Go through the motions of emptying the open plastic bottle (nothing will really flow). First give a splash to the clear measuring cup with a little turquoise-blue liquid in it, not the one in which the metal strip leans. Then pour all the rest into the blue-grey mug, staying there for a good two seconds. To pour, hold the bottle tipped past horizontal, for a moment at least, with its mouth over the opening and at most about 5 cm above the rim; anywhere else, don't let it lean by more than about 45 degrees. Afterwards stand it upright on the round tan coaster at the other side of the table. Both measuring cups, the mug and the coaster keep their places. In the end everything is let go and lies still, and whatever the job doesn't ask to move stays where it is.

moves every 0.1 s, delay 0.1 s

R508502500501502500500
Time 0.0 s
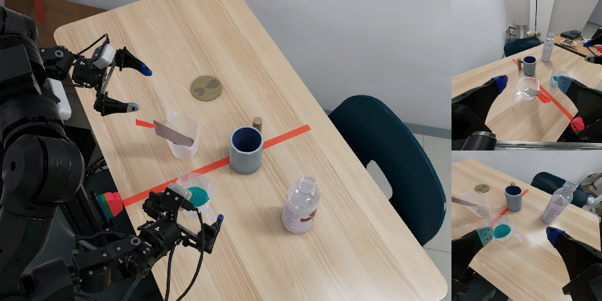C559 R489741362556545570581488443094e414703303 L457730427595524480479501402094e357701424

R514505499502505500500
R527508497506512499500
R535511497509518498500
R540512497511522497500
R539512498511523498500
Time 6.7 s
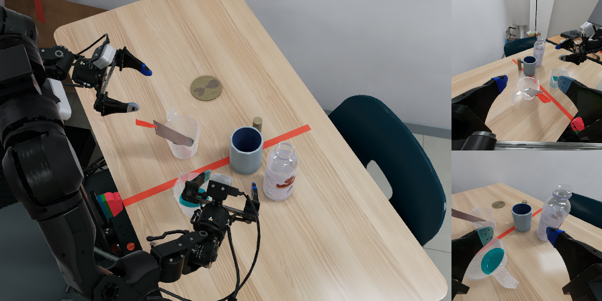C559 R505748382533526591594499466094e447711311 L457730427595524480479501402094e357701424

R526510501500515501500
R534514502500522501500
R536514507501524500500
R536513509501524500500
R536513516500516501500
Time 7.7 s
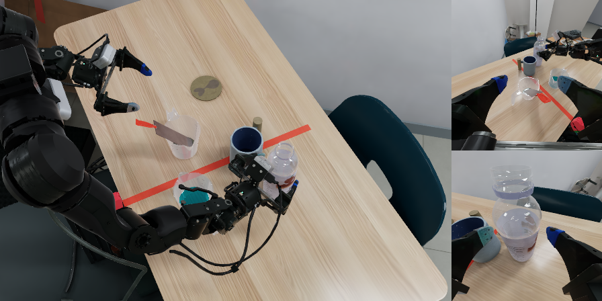C559 R535759394568525569571501430094e458716338 L457730427595524480479501402094e357701424

R504505502
R501503501
hold
hold
hold
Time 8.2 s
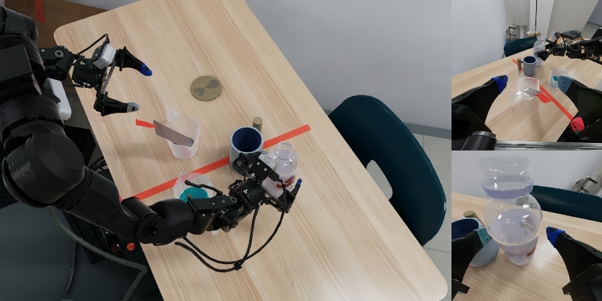C559 R536760395568526569571501430094e460715341 L457730427595524480479501402094e357701424

hold
hold
hold
R500500500500500500460
R500499500500500500460
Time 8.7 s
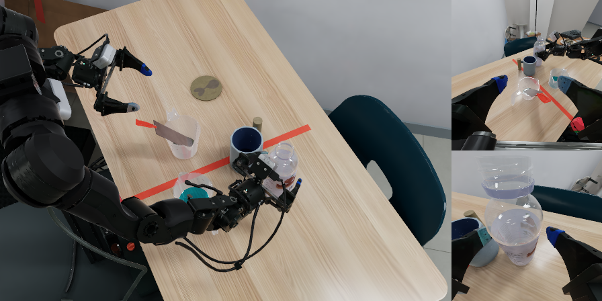C559 R536760395568526569571500430080e461715341 L457730427595524480479501402094e357701424

R500499500500500500460
R500501499499500500460
R500500499500500500460
R500500499500500500460
hold
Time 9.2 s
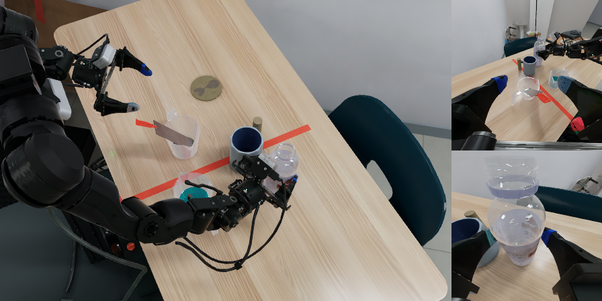C559 R535760395567526569572500430072e459715339 L457730427595524480479501402094e357701424

hold
R500493501
R500486501
R501469500
R504456499
R504459501502500497490
R503469502502500497490
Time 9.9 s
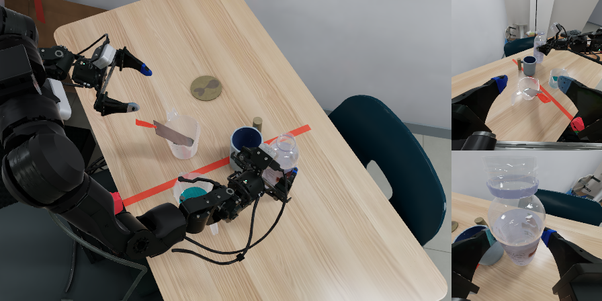C559 R535748396566527570573500431072e457716334 L457730427595524480479501402094e357701424

R502486499
R502495498
R502498497
R502498497
R503498498
R503497498
R502499498
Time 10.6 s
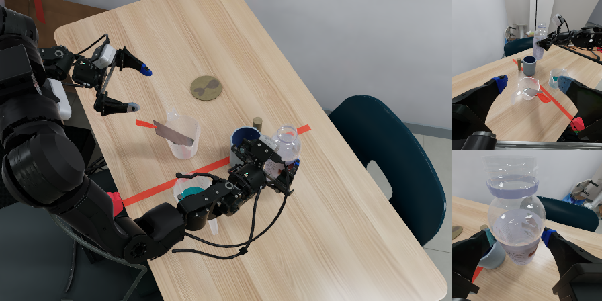C559 R535745396567527570572500431072e456716332 L457730427595524480479501402094e357701424

R501499499
hold
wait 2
R496497494
R491494489499500500490
R480488477497500499490
